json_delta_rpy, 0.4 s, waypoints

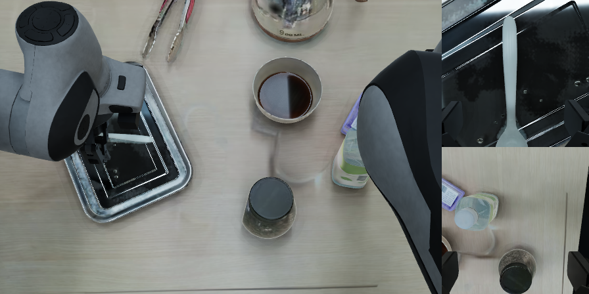R 328 -258 307, -1 0 -100, -100 1 1, 85. L 454 153 34, -1 -1 -100, -100 8 1, 80. Camera 113 -34 893, 34 0 -94, -1 -100 0

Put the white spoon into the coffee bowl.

{"left": {"position": {"x": 3.3, "y": -0.5, "z": -5.0}, "rotation": {"roll": 0.4, "pitch": -0.4, "yaw": 0.1}}}
